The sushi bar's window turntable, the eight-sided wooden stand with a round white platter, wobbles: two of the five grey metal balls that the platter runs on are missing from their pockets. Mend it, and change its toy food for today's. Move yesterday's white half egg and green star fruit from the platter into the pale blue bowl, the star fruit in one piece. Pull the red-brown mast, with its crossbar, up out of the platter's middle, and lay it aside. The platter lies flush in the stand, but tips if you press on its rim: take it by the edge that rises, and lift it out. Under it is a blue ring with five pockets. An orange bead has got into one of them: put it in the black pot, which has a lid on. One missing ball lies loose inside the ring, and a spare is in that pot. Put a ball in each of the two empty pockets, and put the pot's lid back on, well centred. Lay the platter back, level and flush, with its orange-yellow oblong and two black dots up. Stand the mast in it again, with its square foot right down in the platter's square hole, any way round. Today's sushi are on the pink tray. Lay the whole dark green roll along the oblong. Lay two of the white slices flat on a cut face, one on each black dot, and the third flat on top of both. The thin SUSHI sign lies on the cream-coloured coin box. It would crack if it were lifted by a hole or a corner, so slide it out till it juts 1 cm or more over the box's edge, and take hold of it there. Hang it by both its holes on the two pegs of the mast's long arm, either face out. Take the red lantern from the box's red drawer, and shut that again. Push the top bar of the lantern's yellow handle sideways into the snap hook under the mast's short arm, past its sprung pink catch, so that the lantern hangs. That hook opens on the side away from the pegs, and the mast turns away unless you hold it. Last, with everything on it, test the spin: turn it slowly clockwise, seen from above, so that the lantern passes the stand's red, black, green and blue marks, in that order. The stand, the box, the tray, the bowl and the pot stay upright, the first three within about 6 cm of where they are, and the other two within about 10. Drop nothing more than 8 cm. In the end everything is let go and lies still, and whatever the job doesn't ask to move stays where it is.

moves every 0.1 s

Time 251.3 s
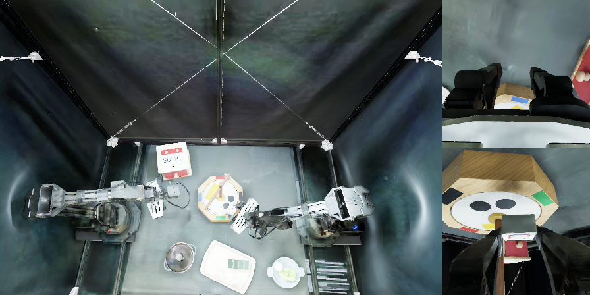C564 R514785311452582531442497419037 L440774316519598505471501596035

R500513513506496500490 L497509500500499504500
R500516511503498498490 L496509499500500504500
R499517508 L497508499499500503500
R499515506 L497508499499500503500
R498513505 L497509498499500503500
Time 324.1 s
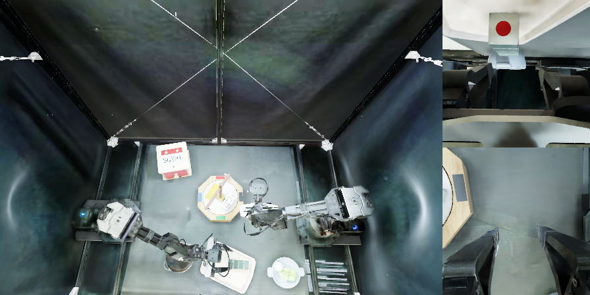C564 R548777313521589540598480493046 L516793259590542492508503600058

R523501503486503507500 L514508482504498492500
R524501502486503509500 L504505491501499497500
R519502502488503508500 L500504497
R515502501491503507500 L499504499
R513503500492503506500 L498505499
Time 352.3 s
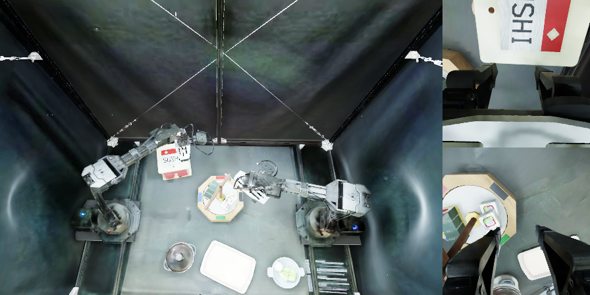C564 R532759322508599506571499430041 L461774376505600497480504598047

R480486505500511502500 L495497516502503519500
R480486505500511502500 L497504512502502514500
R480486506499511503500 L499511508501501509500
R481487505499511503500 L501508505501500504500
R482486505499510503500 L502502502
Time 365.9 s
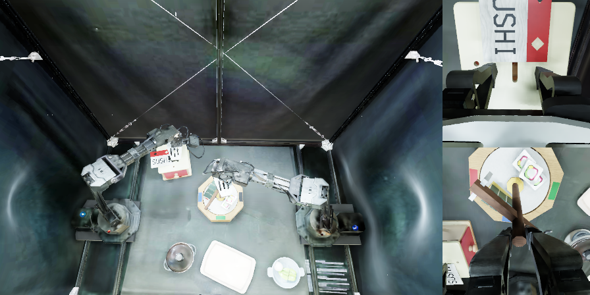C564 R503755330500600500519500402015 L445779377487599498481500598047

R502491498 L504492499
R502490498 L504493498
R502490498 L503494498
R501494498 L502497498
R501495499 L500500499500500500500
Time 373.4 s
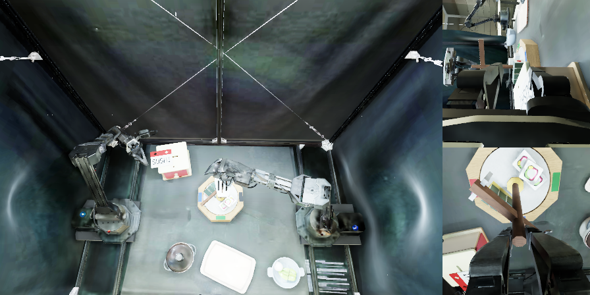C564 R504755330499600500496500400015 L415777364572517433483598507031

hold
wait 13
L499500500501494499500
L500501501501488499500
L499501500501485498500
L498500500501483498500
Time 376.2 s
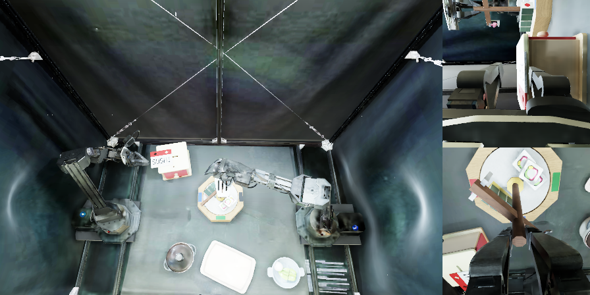C564 R504755330499600500496500400015 L415780367599507484493600501031

L497506501498484497500
L498507501497485497500
L498506500497489498500
L499506500497489498500
L498506500498487497500
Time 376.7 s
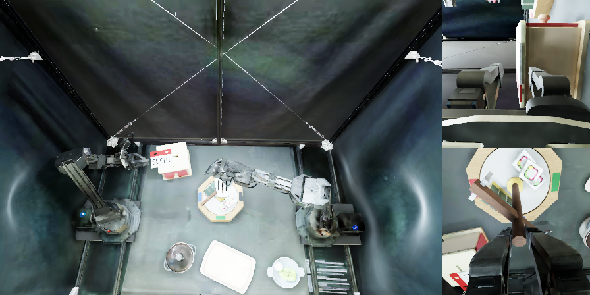C564 R504755330499600500496500400015 L414782369600503503497600500031

L498507501498485497500
L497508501497484497500
L499505500498490497500
L499502499498495498500
L500501498
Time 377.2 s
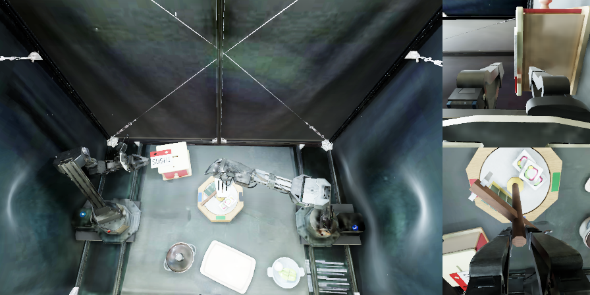C564 R504755330499600500496500400015 L414783371598500518500600500031

L500501496
L500501495
L500501495
L500501496
L500501495
L500501495
L500501495
L500501495
L500501496
L500501496
L500501497
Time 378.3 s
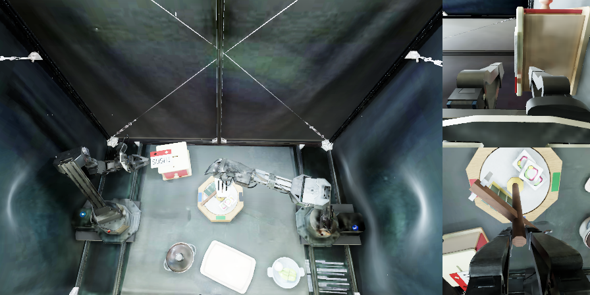C564 R504755330499600500496500400015 L414783371598500519500600500031

L500501496
L499501496
L499501497
L499501497
L500500497
L500501497
L500501497
L500500497
L500501497
L500501497
L500501497
L500500497
L500501497
L500501497
L500501497
L500500497
L500501497
L500500497
L500501497
L500501497
L500501497
L500501497
L500501497
L500500497
L500500496
L499501498
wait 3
L506499500500501500500
L511499501501501501500
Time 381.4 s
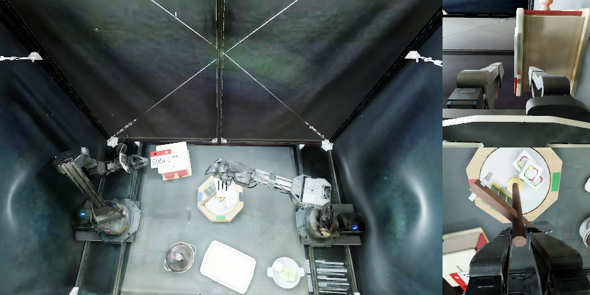C564 R504755330499600500496500400015 L414783370598500519501600499031

L516499502
L518499501
L517498502
L515499501
L511499501
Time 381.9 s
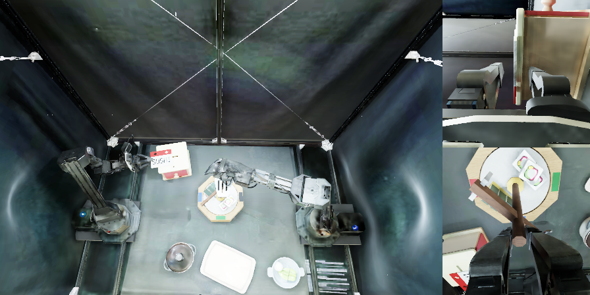C564 R504755330499600500496500400015 L420784371598500518500600498031

L510498501
L510498502502501501500
L511498501
L509498501
L506499500
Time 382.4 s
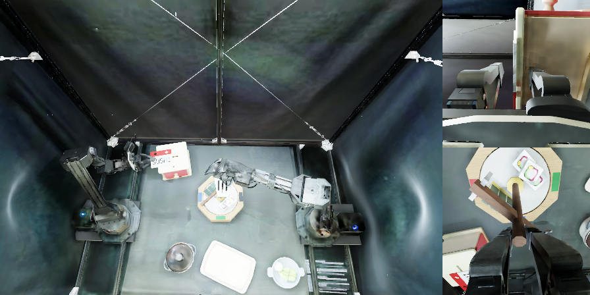C564 R504755330499600500496500400015 L423784372598500518500600499031

L503498500
L503498500
L503498500
L502498500502501500469
L502498499502501500469
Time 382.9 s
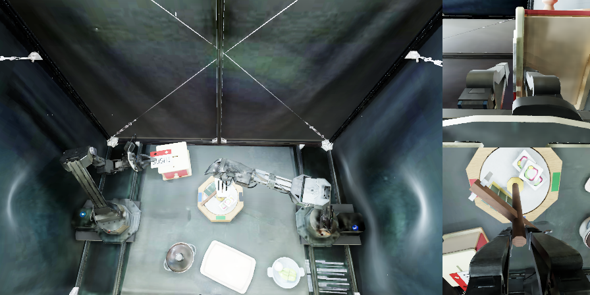C564 R504755330499600500496500400015 L423784372598500518500600499010

L502499500501500500484
L501501500500500499500
hold
hold
hold
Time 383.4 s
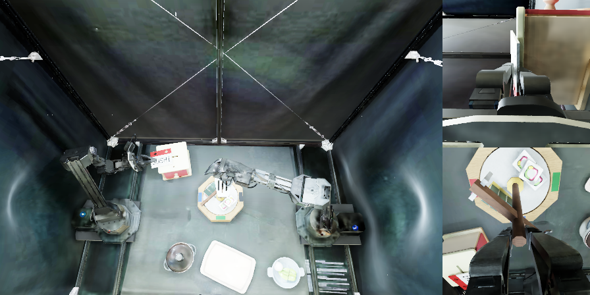C564 R504755330499600500496500400015 L423784372598499519501600499003

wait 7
L500489499500501502499
L499477500500501503499
L492466501505497505499
L485461503510493507499
L493461495513494510499
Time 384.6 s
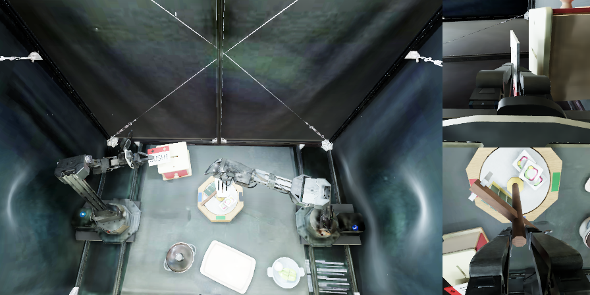C564 R504755330499600500496500400015 L422773371598505520494600506003

L503462487515497511499
L515469478515502511499
L521476474513505510499
L519483477510505508499
L520488476510505508499
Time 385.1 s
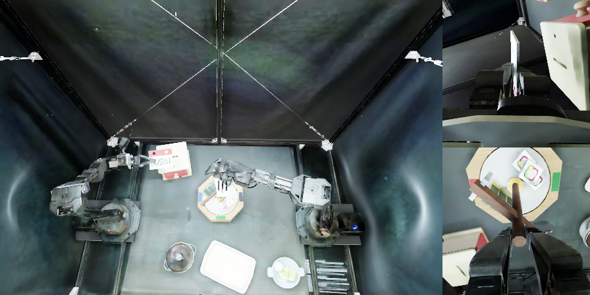C564 R504755330499600500496500400015 L428761361597515518480594526003

L522491474509506507499
L523492473509507507499
L522494471509507507499
L522496469509507507499
L520497471509507507499
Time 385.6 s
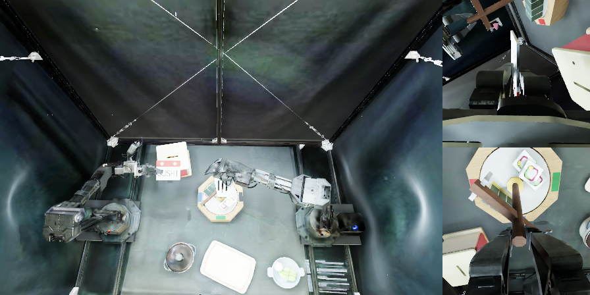C564 R504755330499600500496500400015 L439759347597525509474586543003

L519499470509508506499
L519501469509508505499
L519501470508508505499
L518502468508508505499
L516504467509507505499
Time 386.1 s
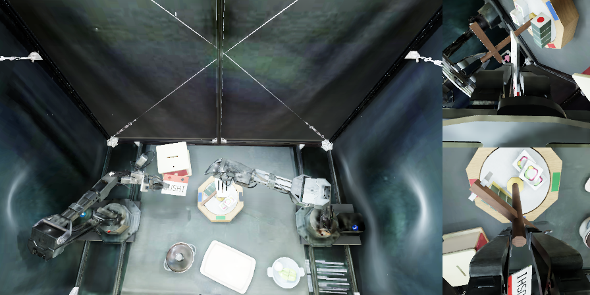C564 R504755330499600500496500400015 L447760331595532499475576559003

L514505469509507505499
L514505469509507505499
L515506469509507505499
L514507471509506505499
L516508472510504505499
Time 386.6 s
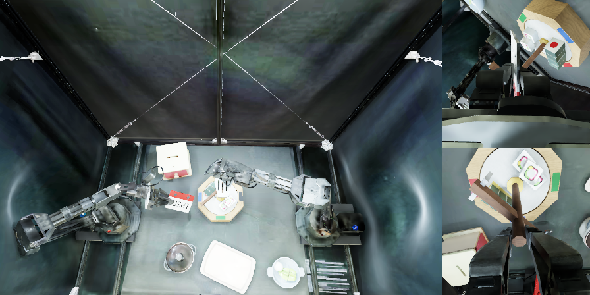C564 R504755330499600500496500400015 L453763315591540492478564573003

L518511472511503506499
L517509477510502505499
L520508478513500504499
L525507481516497503499
L529503479519496502499
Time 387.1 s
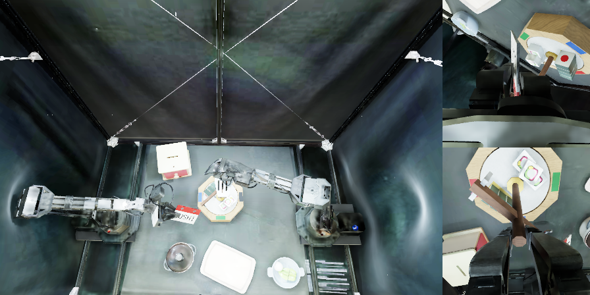C564 R504755330499600500496500400015 L460769302587549497476546585003

L530500481520494499499
L529496486521492496499
L529492487522491494499
L528490487521491493499
L527489486520490491499
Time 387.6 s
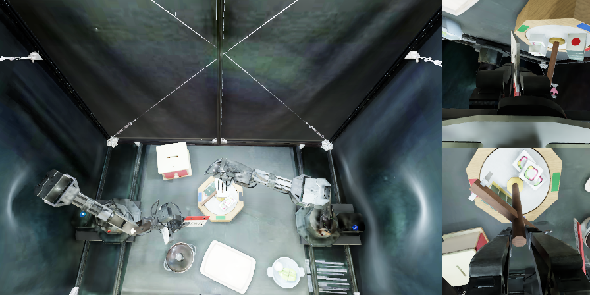C564 R504755330499600500496500400015 L470770295587544521469518593003

L525489487518489489499
L525487487517489488499
L526485489515488487499
L526486491514487486499
L528486499512485486499
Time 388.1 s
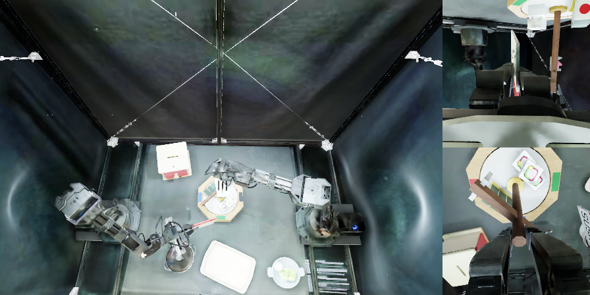C564 R504755330499600500496500400015 L479768290586523545454499589003

L528487505510484486499
L530486516506483486499
L531486525502483487499
L527487528500485489499
L519488528500488490499
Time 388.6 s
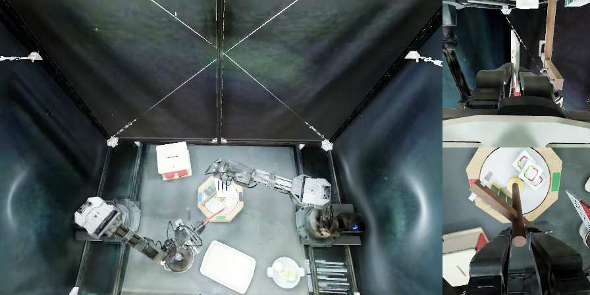C564 R504755330499600500496500400015 L490766297577508564436499577003

L512488526500491491499
L508489521499493493499
L502491517499496495499
L497491514499498495499
L494491513499498496499
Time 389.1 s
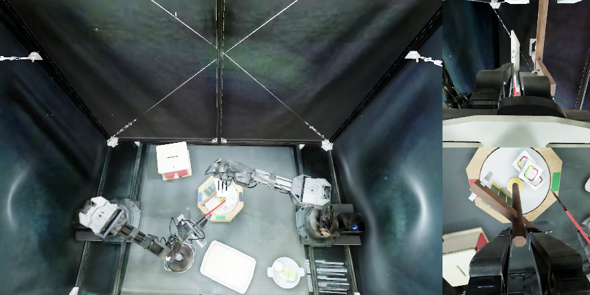C564 R504755330499600500496500400015 L491765303573505568432502573003

L494489513499498496499
L495489512500499496499
L498493510500499497499
L500496506500499498499
L500499505500498499499
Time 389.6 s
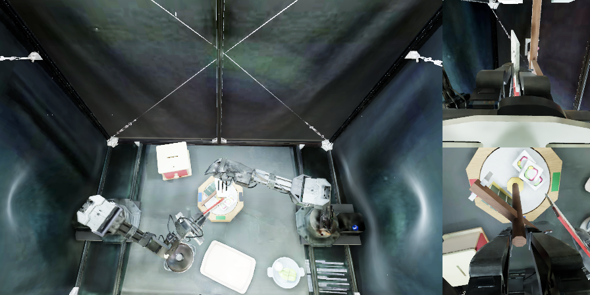C564 R504755330499600500496500400015 L489765304573505568432501573003

L500499505
L501498505
L501496504
L501496505
L501495505
L501496504
L501495504
L501496504
L501495505
L501495504
L501496504
L501495504
L501495504
L501495504
L501495505
L501495505
L501495505
L501495504
L501495505
L501495504
L501495504
L501496505
L501495504
L501495504
L501495505
L501495504
L501495504
L501495504
L501495504
L501495505
L501496504
L501494504
L501495504
L501496504
L501495504
L501495504
L501495503
L501495504
L501495504
L501495504
L501496504
L500496507
L499495510
L498495512499498497499
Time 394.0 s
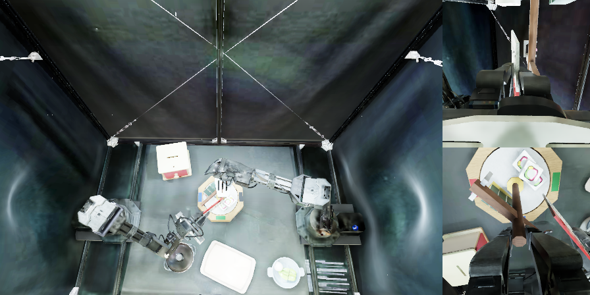C564 R504755330499600500496500400015 L489766306573506569431500573003

L497494511499498497499
L498494506500499498499
L499495502
L500495501
L499495501
L500495501
L500495502
L499495502
L500495502
L500495502
L500495502
L500495501
L500495501
L500495501
L500495502
L500495502
L500495502
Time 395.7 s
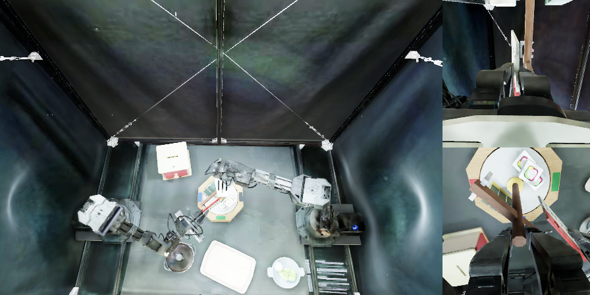C564 R504755330499600500496500400015 L488766307572505569431500572003

L500494501
L500496501
L499498501
L500498501
L500497501
L500498501
L500497501
L500498501
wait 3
L499498500500501501499
L498499502500501502499
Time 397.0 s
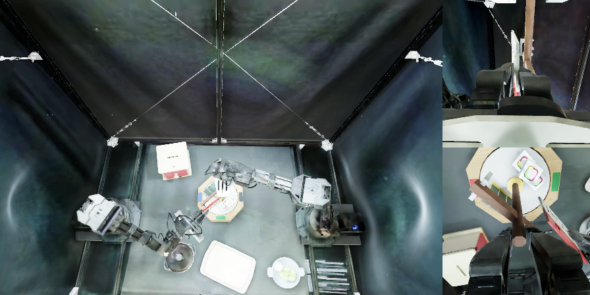C564 R504755330499600500496500400015 L488765307572505569431501572003

L497500503
L497500504500501501499
L497500505
L497501506
L497502507
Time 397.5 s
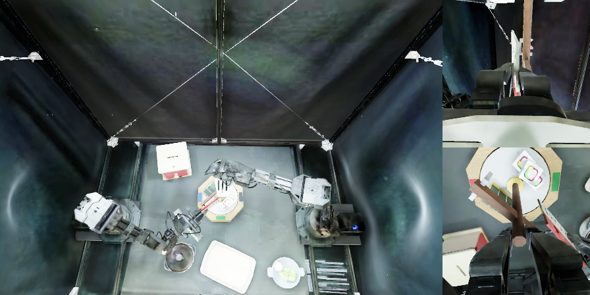C564 R504755330499600500496500400015 L487765308574505568432500574003

L496502509499498499499
L495502510
L495502511
L494502510
L494502511
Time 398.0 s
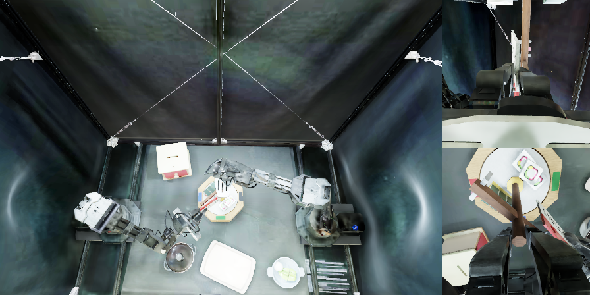C564 R503755330499600500495500400015 L486766309574505567433501574003

L495502509
L496502507500497501499
L496502507500497500499
L496502508501497501499
L496502507501497501499
L496502507500497501499
L496502507501497501499
L496502507500497501499
L496502507
L497502507500497500499
L497502506
L496502506
L497501506
L496502507
L497502506
L496503507501497501499
L497501506
L497502507
L496502507
L497501506
L497501507
L496502507
L496502507
L497502507
L496504509501494501499
L496505511502491501499
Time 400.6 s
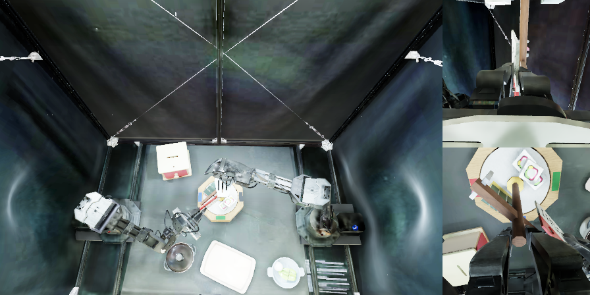C564 R504755330499600500496500400015 L485766310572505569431501572003

L498504508502491500499
L502503502503494500499
L499502503502496500499
L496503504
L497502504
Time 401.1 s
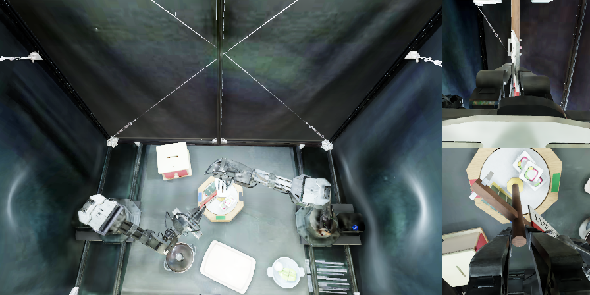C564 R504755330499600500497500400015 L485766311568503573427500568003

L496502506500498500499
L495502508
L497502506499499500499
L499501503
L499502503499499500499
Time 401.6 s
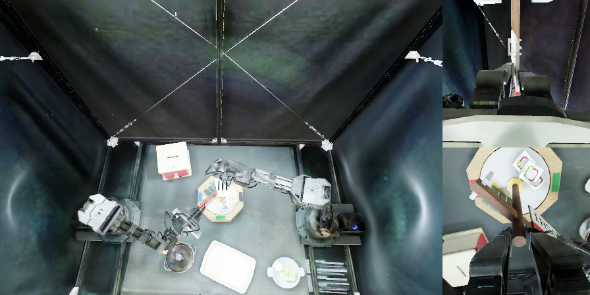C564 R504755330499600500496500400015 L485766311569502572428500569003

L499501504
L499501503
L499501504
L499501504
L499501503
L499502504
L499501504
L499502503
L499501503
L499501503
L499502504
L499501503
L499501503
L499501503
L499501503
L499502503
L499501503
L499501503
L499502504
L499501504
L499501503
L499502503
L499502504
L499502504
L499502504
L499504503
L500507503500499502499
L500508503
L500509504
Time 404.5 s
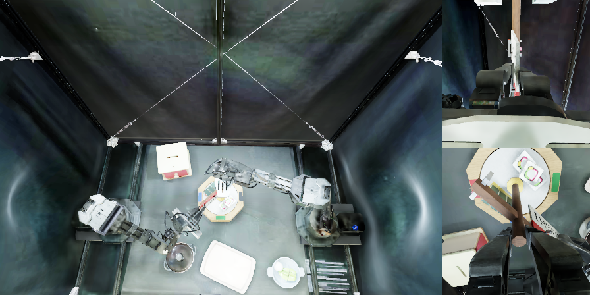C564 R504755330499600500496500400015 L485767311569503572428501569003

L500507503
L499505503500499501521
L500505503500499501521
L500505503500499502514
L500505503
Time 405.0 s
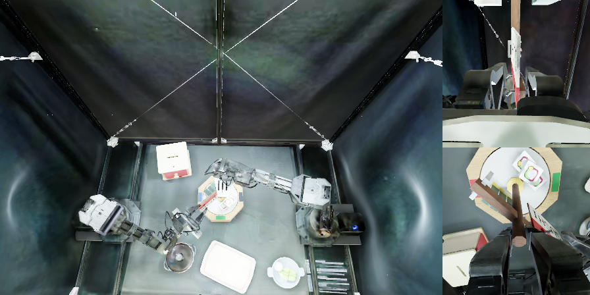C564 R504755330499600500496500400015 L485767311569503572428501569021

L500505502
L499505502
L499504502
L500502501500499500500
L500500501
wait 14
L491502491501501501500
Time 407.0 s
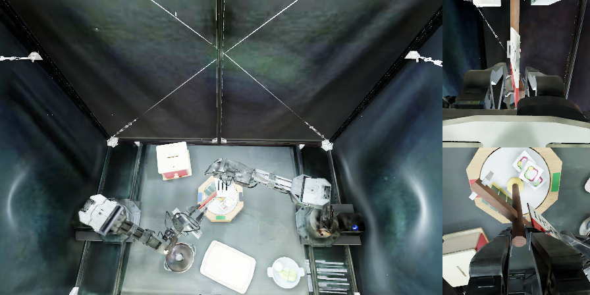C564 R504755330499600500496500400015 L485767311568503573427501568022

L482504482
L476502477
L473499476499504500500
L470498485494508498527
L466500493490511498527
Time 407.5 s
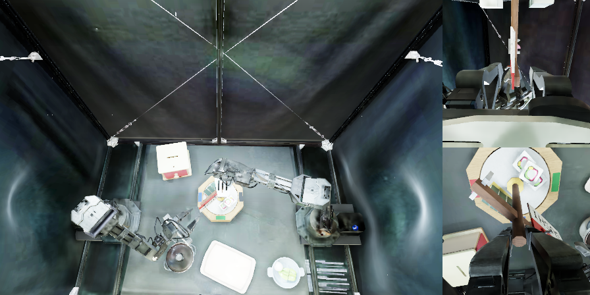C564 R504755330499600500496500400015 L475767304572505570430503572040

L464503499487513498515
L464504503486513498500
L466509511483509497500
L468513520481505497500
L479511515488503498500
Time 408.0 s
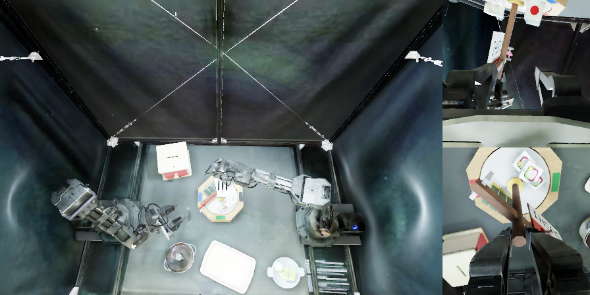C564 R504755330499600500496500400015 L461769308580516557441527576048

L483513518489499499500
L484515521488497499500
L484517524487495500500
L485517524488495500500
L486518524488494500500
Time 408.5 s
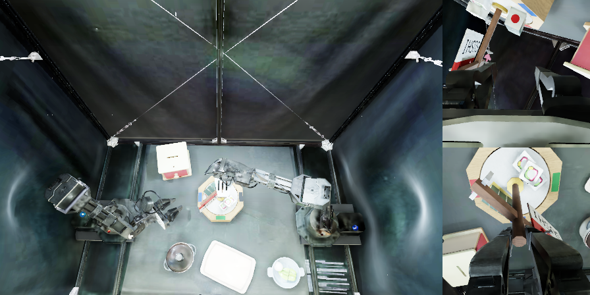C564 R504755330499600500496500400015 L456774317577524559437544565048

L487519525488493500500
L487520526487491501500
L487521527487489501500
L489522527487488500500
L490523527487487501500
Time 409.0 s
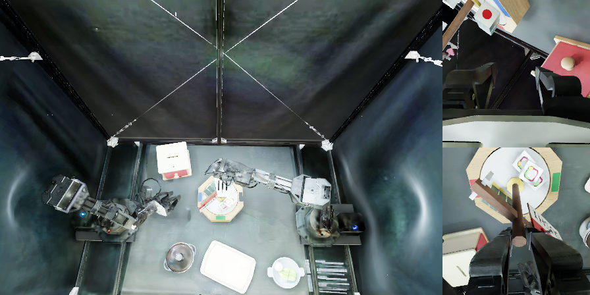C564 R504755330499600500496500400015 L452781329568535565430558542048

L490522527487486501500
L490521526487486500500
L492519524488486498500
L492519524488485498500
L492518522488486498500
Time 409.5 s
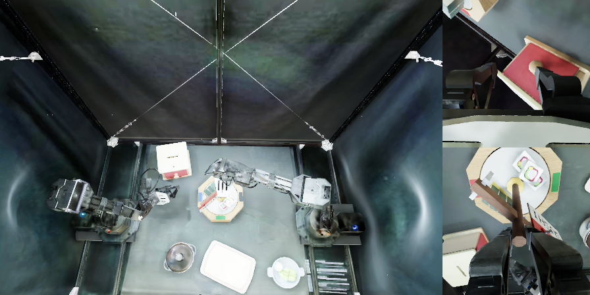C564 R504755330499600500496500400015 L448788341553546571426566513048

L493516520490488498500
L495513515492490499500
L496511512494492499500
L497510509494494499500
L496509508495495499500
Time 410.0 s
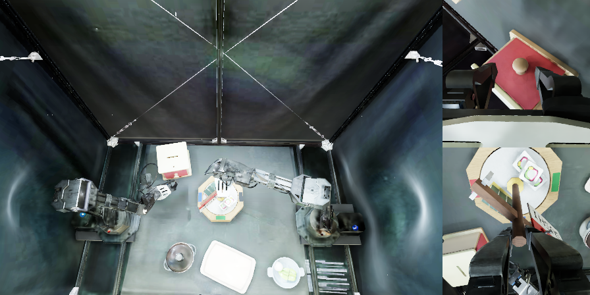C564 R504755330499600500496500400015 L446792347545552573428570495048

L497508507496495499500
L497508506496496500500
L497508506496496500500
L498504504497497499500
L499501501
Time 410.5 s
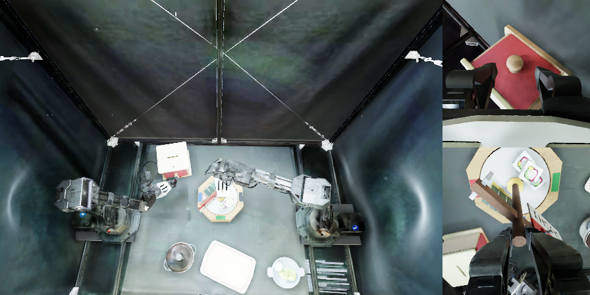C564 R504755330499600500496500400015 L445794350541554573431571487048

hold
hold
L500502498
L500502499
L500502498
L500502499
hold
hold
hold
L499502499
L499502499
L499502499
L499502499
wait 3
L499501499
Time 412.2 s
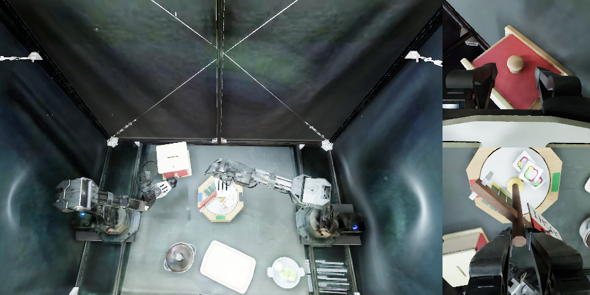C564 R504755330499600500496500400015 L445794350541555573431571486048

L499502499
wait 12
L503503506
L506506510501500500500
L506505511
L507503511
L507503510
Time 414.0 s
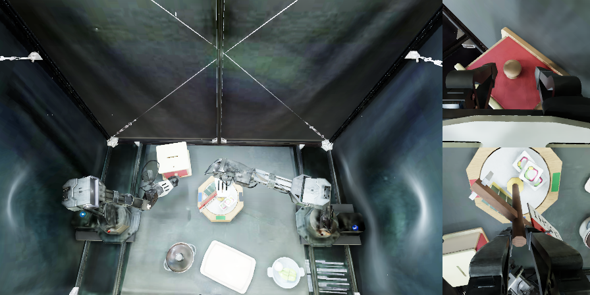C564 R504755330499600500496500400015 L446797353541555573430570487048

L507502510
L506502509
L506502510
L506502510
L505501508
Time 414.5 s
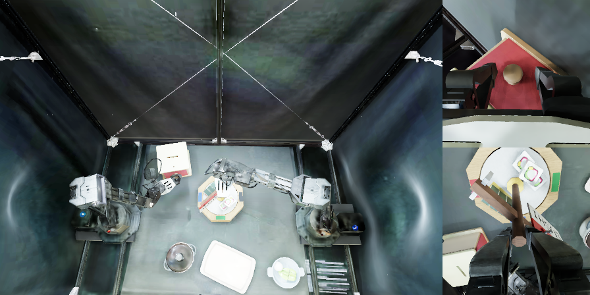C564 R504755330499600500496500400015 L448799355541555573430570487048

L504499506
L503498504
L502497503
L502498503
L502497503501499498460
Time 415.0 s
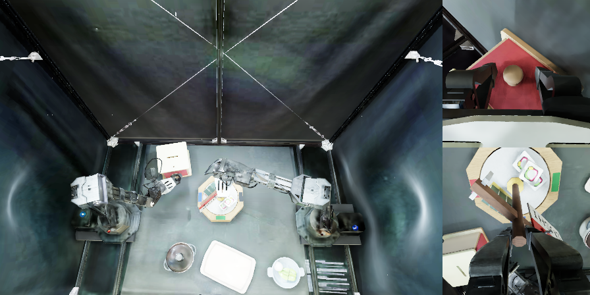C564 R504755330499600500496500400015 L448799356541555573430570487041

L502498503501499499460
L502497502500500498467
L499499500499499499478
L499499501499499499478
L499499501499499499478
hold
L499498501
L498499501
L499499501
hold
L499498501
L498499501
L499498501
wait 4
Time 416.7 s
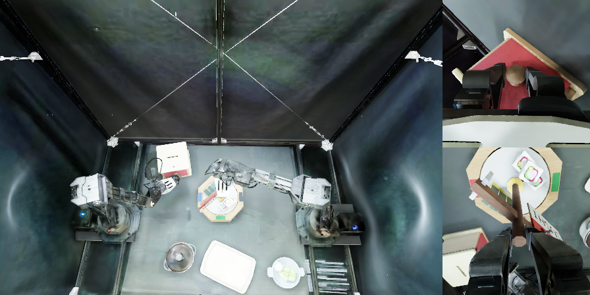C564 R504755330499600500496500400015 L449798356542554573430570488023

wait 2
L499499502
L499500502
hold
L499501495
L499501489501500500490
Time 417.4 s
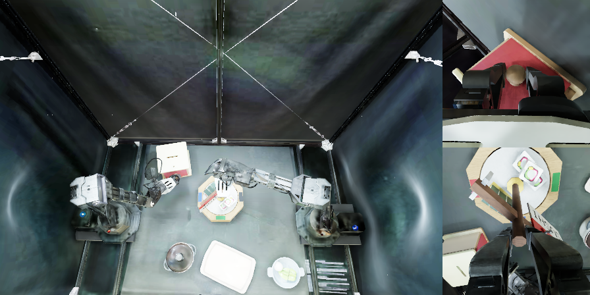C564 R504755330499600500496500400015 L449798355542554573430571487023

L502500479
L505500472
L506500468
L506501467501500501490
L507501470
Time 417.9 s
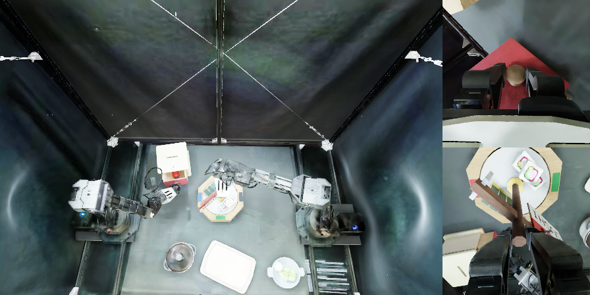C564 R504755330499600500496500400015 L451798343542554573430571488023

L508500474
L508500478
L507500481
L506500484
L506500487
